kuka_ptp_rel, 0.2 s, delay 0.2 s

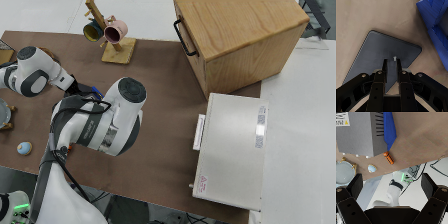R joints 20 -21 -12 -135 38 108 39, 390 -158 243, -14 62 -77, -70 -61 -36, 87. L joints -44 24 21 -104 -12 125 53, 590 129 36, 0 1 -100, -93 -37 0, 18. Camera 254 -572 924, 31 24 -92, 20 -96 -18

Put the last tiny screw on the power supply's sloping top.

R: GRIP(87.6)
L: PTP_REL {A1 0.04, A2 0.42, A3 -0.15, A4 -0.25, A5 -0.13, A6 0.68, A7 0.03}
L: GRIP(17.5)
